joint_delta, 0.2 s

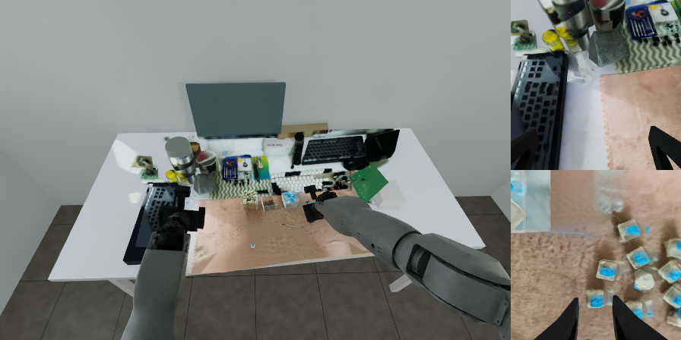R joints -44 -19 76 37 -70 -35 -6, 690 -167 19, 33 9 -94, 27 -96 0, 27. L joints -6 8 1 -98 0 41 0, 593 294 218, 77 10 -63, 0 -99 -15, 89. Torso joints -100. Base. Camera 158 61 943, 64 0 -77, 0 -100 0

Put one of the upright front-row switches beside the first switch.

R497509506484505503512502 B500500500
